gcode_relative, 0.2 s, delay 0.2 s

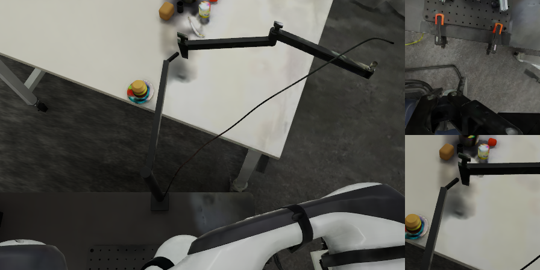R 49 -256 374, 4 21 -98, 99 13 7, 88. Camera 63 -28 1058, 38 -1 -92, -2 -100 0

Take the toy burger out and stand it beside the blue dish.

G91 G1 X31.6 Y41.4 Z-3.0 A2.0 B1.9 C7.0 S88.2
